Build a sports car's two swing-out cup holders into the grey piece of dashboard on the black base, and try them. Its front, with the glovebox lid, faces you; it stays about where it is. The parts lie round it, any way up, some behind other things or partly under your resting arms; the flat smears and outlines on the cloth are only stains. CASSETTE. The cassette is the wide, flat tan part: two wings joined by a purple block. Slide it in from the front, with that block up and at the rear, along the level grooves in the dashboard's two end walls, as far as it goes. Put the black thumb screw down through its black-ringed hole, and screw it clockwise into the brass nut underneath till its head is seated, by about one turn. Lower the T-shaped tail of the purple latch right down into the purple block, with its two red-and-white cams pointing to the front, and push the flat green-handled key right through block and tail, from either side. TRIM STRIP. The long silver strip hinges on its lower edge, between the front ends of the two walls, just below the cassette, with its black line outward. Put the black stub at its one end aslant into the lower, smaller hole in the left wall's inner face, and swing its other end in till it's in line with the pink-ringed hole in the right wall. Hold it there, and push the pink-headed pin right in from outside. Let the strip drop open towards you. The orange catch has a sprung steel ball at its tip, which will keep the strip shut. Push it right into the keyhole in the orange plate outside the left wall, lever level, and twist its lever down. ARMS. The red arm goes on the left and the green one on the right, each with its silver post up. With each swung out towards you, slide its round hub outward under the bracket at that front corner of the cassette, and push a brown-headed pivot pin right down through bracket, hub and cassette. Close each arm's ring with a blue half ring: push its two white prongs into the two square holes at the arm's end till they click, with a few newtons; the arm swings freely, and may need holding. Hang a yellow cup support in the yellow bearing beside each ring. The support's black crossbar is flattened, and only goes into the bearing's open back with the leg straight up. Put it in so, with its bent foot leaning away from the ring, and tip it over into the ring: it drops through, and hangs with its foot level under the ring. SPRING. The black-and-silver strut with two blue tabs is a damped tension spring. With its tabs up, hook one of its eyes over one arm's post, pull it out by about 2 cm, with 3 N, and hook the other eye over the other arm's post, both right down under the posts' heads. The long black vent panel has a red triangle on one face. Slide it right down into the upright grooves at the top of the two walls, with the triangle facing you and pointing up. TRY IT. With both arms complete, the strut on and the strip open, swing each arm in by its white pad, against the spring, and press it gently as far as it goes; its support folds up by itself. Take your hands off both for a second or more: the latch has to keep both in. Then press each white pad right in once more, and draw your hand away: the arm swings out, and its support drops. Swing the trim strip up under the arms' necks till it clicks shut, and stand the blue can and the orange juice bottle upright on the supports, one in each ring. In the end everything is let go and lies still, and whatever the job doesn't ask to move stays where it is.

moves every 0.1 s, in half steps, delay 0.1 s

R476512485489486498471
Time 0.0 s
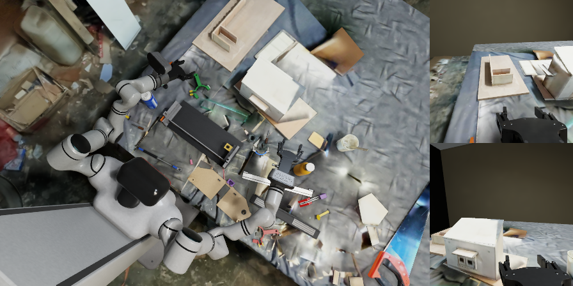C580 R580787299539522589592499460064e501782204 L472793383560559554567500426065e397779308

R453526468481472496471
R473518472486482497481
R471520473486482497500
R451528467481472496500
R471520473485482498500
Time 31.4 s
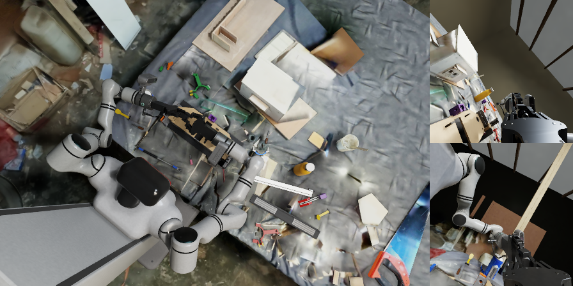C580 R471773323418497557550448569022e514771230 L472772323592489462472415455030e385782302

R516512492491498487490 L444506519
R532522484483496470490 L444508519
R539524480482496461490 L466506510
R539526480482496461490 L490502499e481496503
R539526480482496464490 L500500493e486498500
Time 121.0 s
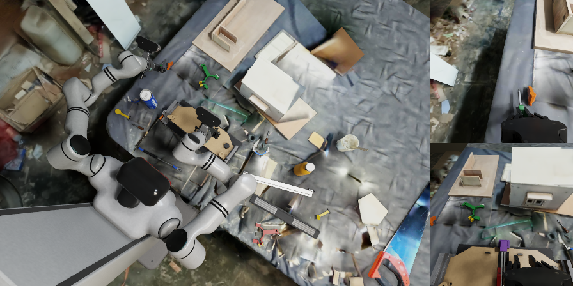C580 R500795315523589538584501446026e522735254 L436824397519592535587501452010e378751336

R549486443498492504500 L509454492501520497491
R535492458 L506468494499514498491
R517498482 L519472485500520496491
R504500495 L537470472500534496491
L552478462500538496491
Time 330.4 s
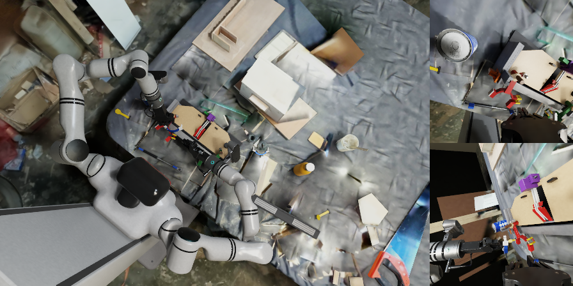C580 R469788299429541556514587453019e533754200 L452792316514591461597481489005e388715344

L512510485496504500496
L513516487496504498496e513528501
L513518487496504498496e513528501
L509516492
L507512493497502499496
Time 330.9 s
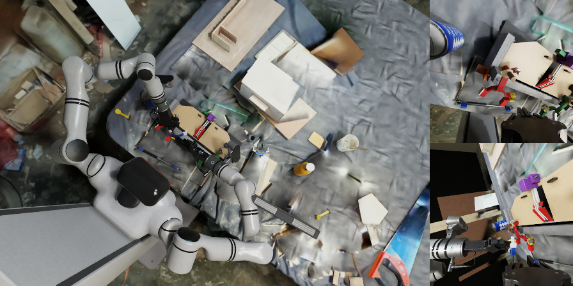C580 R470788299429542557514587453019e533754200 L456795312514589457597479486005e393720344

L508512495497504499496
L508512495
L507512493499504498496
L506510494
L502506499
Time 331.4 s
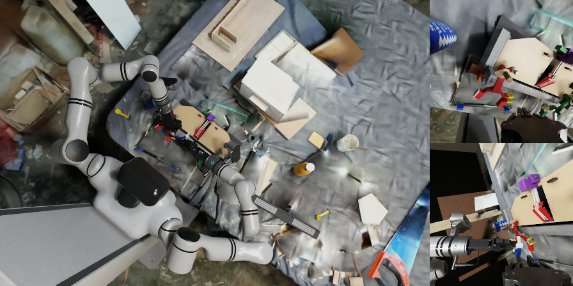C580 R470788299429542557514587453019e533754200 L458797310513588454596477484005e395723344

hold
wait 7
R487506509
R477510517503500501500
R475506513
R480506513
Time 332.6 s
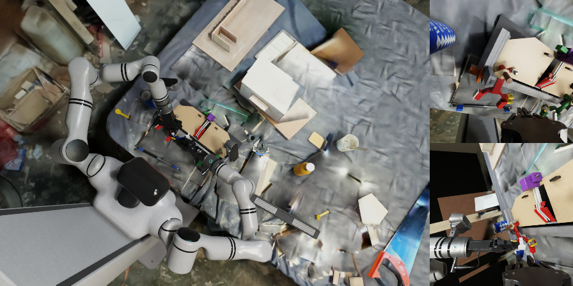C580 R467789301429541557513588454019e533755202 L458797310513588455596477484005e395723344

R481508512
R483508511
R491504508
R492504505
R490508506
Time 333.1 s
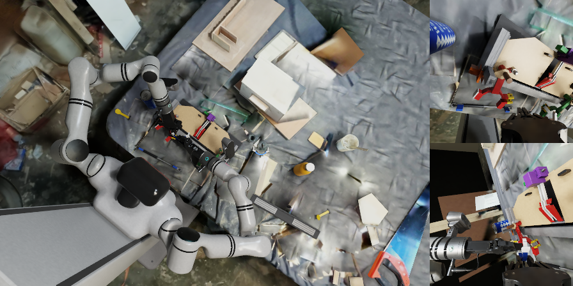C580 R464790304429541557513588454019e532757204 L458797310513588455596477484005e395723344

R487508509
R488506510
R490504506
R495504503500500500481
R498502501500500500481
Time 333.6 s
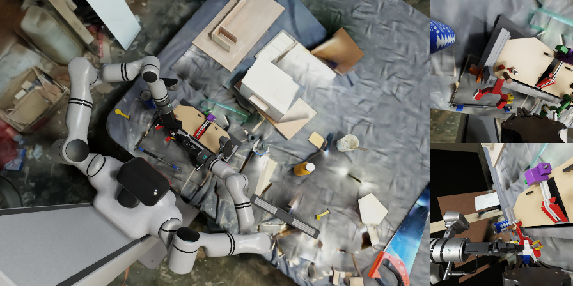C580 R462792305429541557513588454014e532758206 L458797310513588455596477484005e395723344

R497502499500500500491
R497502499500500500493
R497502499500500500493
R497502499500498500493
hold
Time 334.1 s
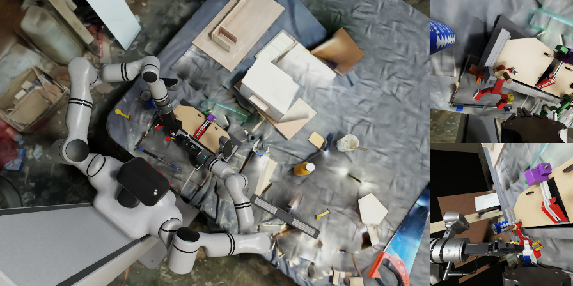C580 R462792305429541558513588455009e532758206 L458798310513588455596477484005e395723344

hold
hold
hold
hold
hold
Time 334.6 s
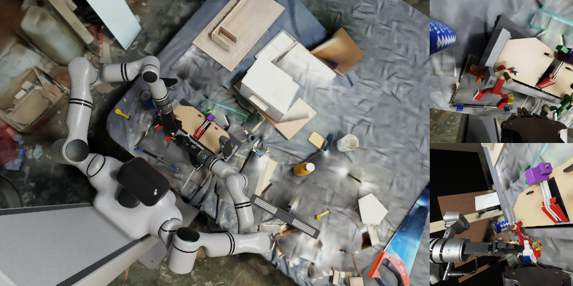C580 R462792305429541557514588455009e532758206 L458798311513588455596477484005e395723344

L502500499498500501514
L502500499498500501508
L502500499499500498505
hold
hold
hold
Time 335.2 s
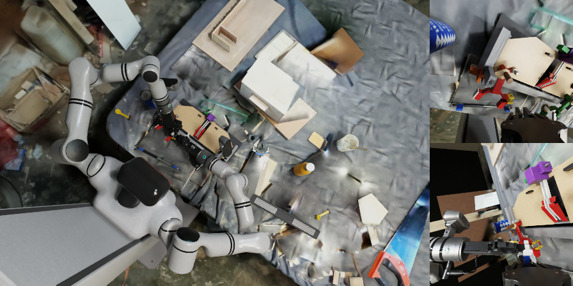C580 R462792305429541557514588455009e532758207 L458798310513588454596477484013e395723344

L498486508
L497474514
L496470517
L495468515
R523488483 L498482511
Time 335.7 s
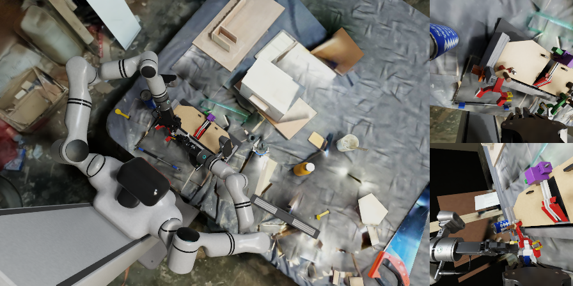C580 R462792305429541557514588455009e532757206 L457793313514588454596477484013e395721344

R544476465 L500494504
R557474456
R536486467
R533498462503504501492
R538504447508506502492
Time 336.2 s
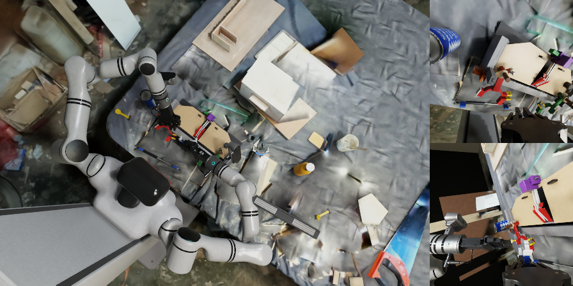C580 R471787298429540558514589456009e532755197 L457791314514588454596477485013e394720344

R542510443507508503492
R533520443512508504492
R527530442517510504492
R524538442516512506492
R516524461510510505492
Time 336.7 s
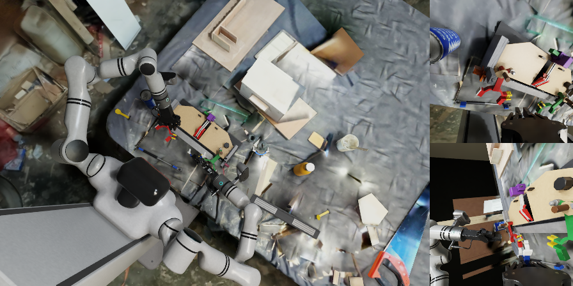C580 R479793284432532567512594467009e521759179 L457791314514588454596477484013e394720344

R516522461510510505492
R523526450517510504492
R524536442516512506492
R516522461513508506492
R516520461513508506492
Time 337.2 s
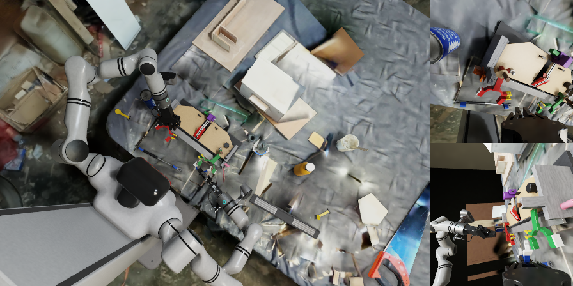C580 R484800272437521575508598480009e508764170 L457791314514588454596477484013e395720344

R522524453518510503492
R525534443518512505492
R516520461513508506492
R509522470513508506492
R509528470521510503492
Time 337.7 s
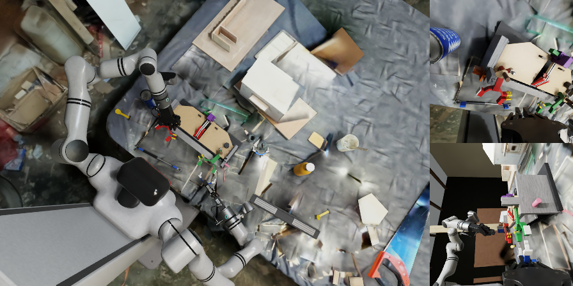C580 R489808260443508582505600493009e501769171 L457791314514588454596477484013e395720344

R505520482512508504492
R493500514505504504492
R487496527
R483498525
R484500520
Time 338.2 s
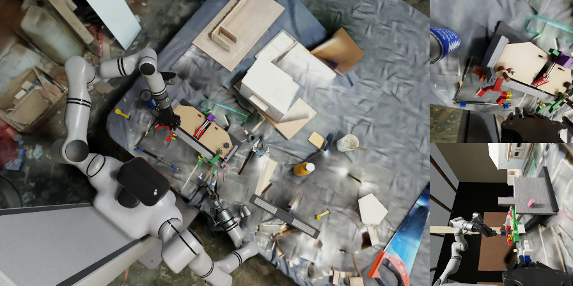C580 R488811261447501585503600501009e499773175 L457791314514588454596477484013e395720344

R487500518
R490500514
R490500511
R490500511
R490502511
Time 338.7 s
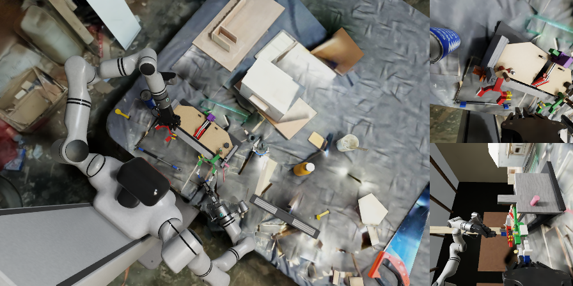C580 R486811265447501585503600501009e497774175 L457791314514588454596477484013e395720344

R492502510
R495500503
hold
hold
hold
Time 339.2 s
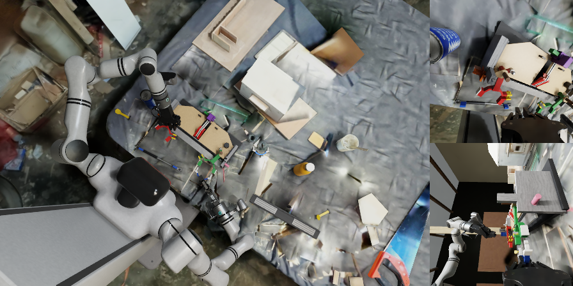C580 R485811266447501585503600501009e497774176 L457791314514588454596477484013e395720344

hold
R502498506
R505496511
R505498511
R506498510
R508498512
R505500508
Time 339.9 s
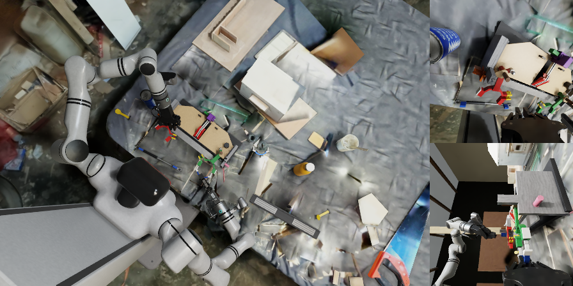C580 R485811268446501584503600501009e497774177 L457791314514588454596477484013e395720344

R505500504
R504500502
R504498502
R504498502
R504500502
R504500502
R504500502
R504500502
R504500502
R503498501
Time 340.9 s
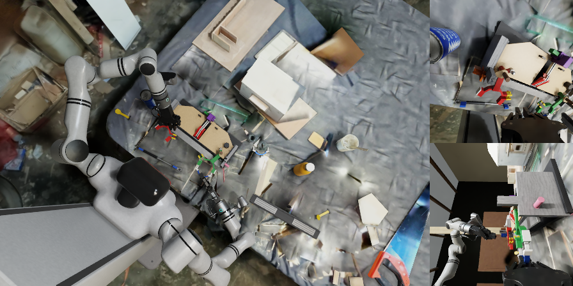C580 R485811269446501584503600501009e498775177 L457791314514588454596477484013e395720344

hold
R500500496
R498500489
R496500486
R495500489
R497498495
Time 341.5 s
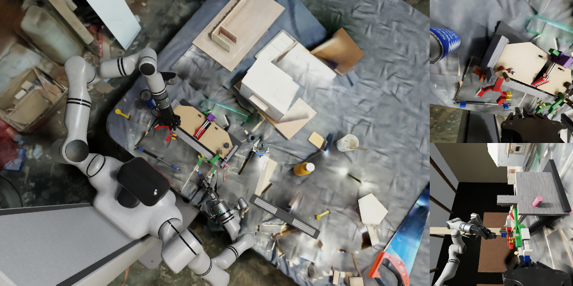C580 R485811268447501585503600501009e497774176 L457791314514588454596477484013e395720344

R498498497
hold
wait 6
R499500506500504500492
R500500512
R501500513
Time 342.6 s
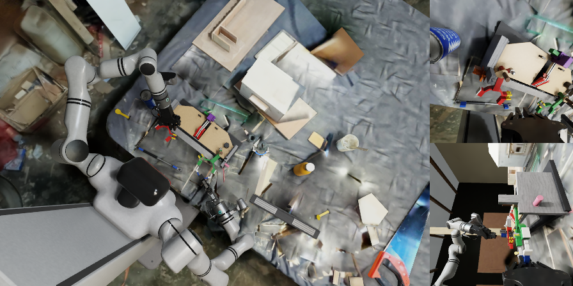C580 R485810268448501585503600501009e496774176 L457791314514588454596477484013e395720344

R504500514
R502500511
R500500504
hold
hold
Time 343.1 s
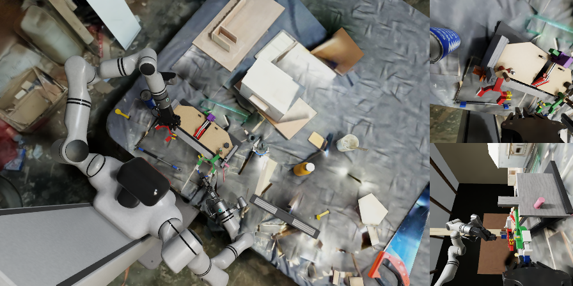C580 R485810269448501585503600501009e496775176 L457791314514588454596477484013e395720344

R504500507500502500492
R506500513
R507500515
R509500513
R509500511
R512500511
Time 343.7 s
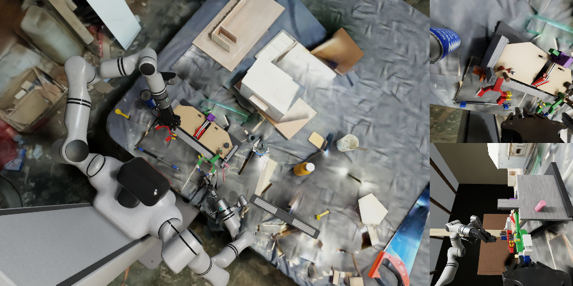C580 R486810271448501585503600501009e497775177 L457791314514588454596477484013e395720344

R511500510
R509500506
R507500503
R505500504
R505500504
R505500504
R505500504
R505500504
R505500504
R505500504
R504500502
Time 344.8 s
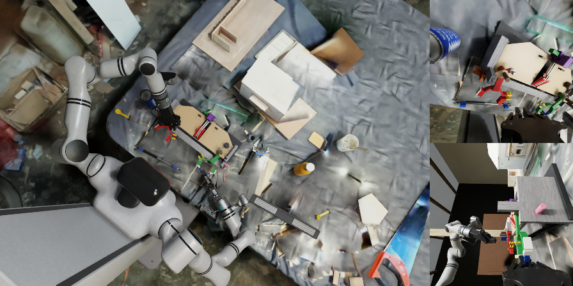C580 R487810272448501585503600501009e498775178 L457791314514588454596477484013e395720344

R504500502
R505500504
R505500504499502498514
R502500503499502498510
R503500501500502500507
R495500496
R495500496
R496498498
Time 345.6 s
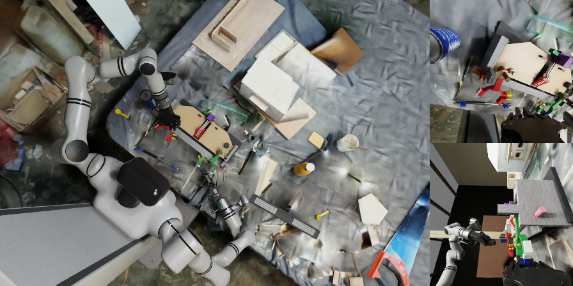C580 R488811273450502586504600500018e498775178 L457791314514588454596477484013e395720344

R496498498
R496500498
R495500496
R495498496
R496498498
R496498498
R496498498
R496498498
R496498498
R496498498
R496500498
R496500498
hold
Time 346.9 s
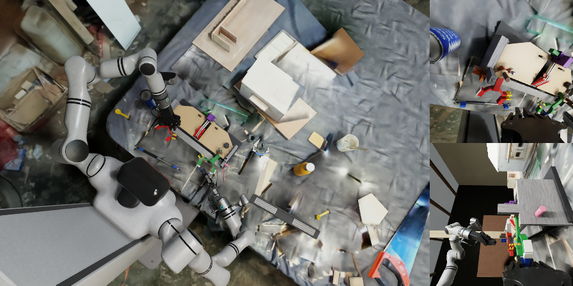C580 R488810273449501586503600500018e498775178 L457791314514588454596477484013e395720344

hold
R511500476
R525500453
R537500450495500496500
R539496456496498493500
R551488479491492482500
R559482500484488472500
